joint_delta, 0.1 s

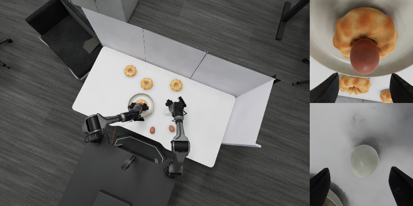R joints 23 117 -89 8 61 54, 383 -126 88, 2 14 -99, -59 -80 -13, 67. L joints -49 103 -63 40 45 88, 325 99 100, 48 13 -87, -32 95 -4, 58. Camera 143 -98 1387, 18 8 -98, 40 -92 0

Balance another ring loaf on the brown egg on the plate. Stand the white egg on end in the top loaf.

R500500500500500500501 L522472438432550432501
